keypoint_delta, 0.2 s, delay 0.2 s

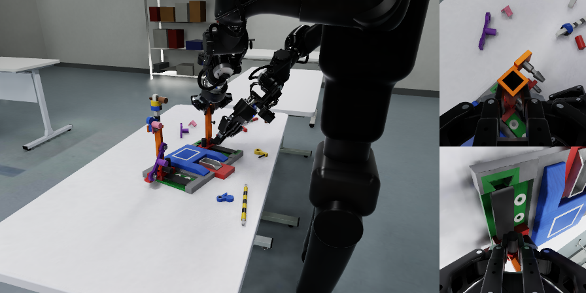R -3 424 1031, -65 75 -10, -46 -50 -73, 16. L -37 321 1041, -16 72 68, 97 -1 24, 22. Camera 470, 0 40 92, 100 0 0

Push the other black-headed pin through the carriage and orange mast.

R498500502493492489508508512 L500500500479500495522500506
